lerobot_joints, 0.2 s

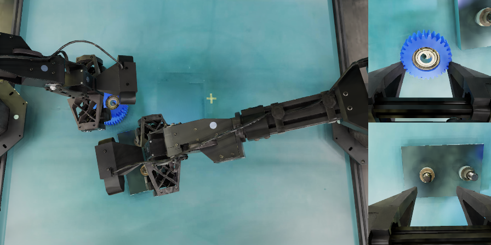R joints 10 29 -12 0 57 -3, -101 63 105, -5 27 -96, 97 23 2, 54. L joints 5 -10 44 1 42 -1, 29 167 90, 3 -22 -97, -100 -9 -1, 54. Camera -173 11 805, 22 -3 -98, 1 -100 3
{"right_j1.pos": 10.4, "right_j2.pos": 29.1, "right_j3.pos": -12.3, "right_j4.pos": 0.0, "right_j5.pos": 56.9, "right_j6.pos": -3.3, "right_grip.pos": 84, "left_j1.pos": 5.0, "left_j2.pos": -9.8, "left_j3.pos": 44.1, "left_j4.pos": 1.2, "left_j5.pos": 41.7, "left_j6.pos": -1.2, "left_grip.pos": 85}

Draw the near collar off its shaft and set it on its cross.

{"right_j1.pos": 11.5, "right_j2.pos": 36.2, "right_j3.pos": -24.3, "right_j4.pos": 0.5, "right_j5.pos": 67.4, "right_j6.pos": -1.1, "right_grip.pos": 73, "left_j1.pos": 6.8, "left_j2.pos": -5.2, "left_j3.pos": 40.3, "left_j4.pos": 0.3, "left_j5.pos": 51.0, "left_j6.pos": -0.3, "left_grip.pos": 22}
